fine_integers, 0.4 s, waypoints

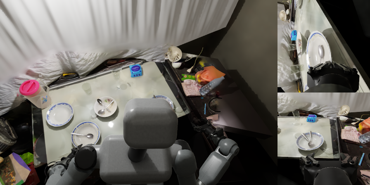R 298 -455 227, 76 29 -58, 37 -93 2, 89. L 181 417 32, 76 -28 -58, -55 20 -81, 7. Camera -142 9 1372, 51 -3 -86, -2 -100 3
29775,-45492,22722,-26098,-5206,-13578,8940,18120,41675,3152,-13773,19737,-10173,681

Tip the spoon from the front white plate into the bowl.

29775,-45492,22722,-26098,-5206,-13578,8940,18281,41683,5891,-13723,19690,-10218,0
